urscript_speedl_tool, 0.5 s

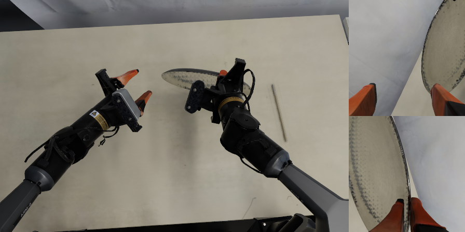R 116 707 375, -2 56 83, 27 -79 55, 6. L -82 694 351, 59 26 76, 45 68 -58, 53. Camera 982, 0 93 36, 100 0 0

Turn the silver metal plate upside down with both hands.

speedl(in_tool([0.003, 0.004, -0.003, -0.06, 0.03, -0.12]), a=5) # right
rq_move(255) # right
speedl(in_tool([0.003, 0.013, 0.025, -0.05, 0.03, 0.06]), a=5) # left
rq_move(123) # left
